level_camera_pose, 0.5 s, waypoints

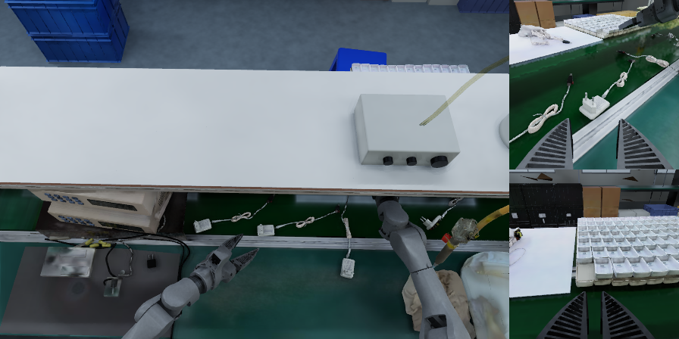R 444 1204 652, 10 46 88, 99 0 -11, 18. L -28 1209 339, 58 53 62, 73 -1 -68, 62. Camera 1278, 0 89 46, 100 0 0
R611801413510546588599500489018 L493802335558553562573499432062

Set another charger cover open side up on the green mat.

R613800420510546588599500489017 L493802335558553562573499432064
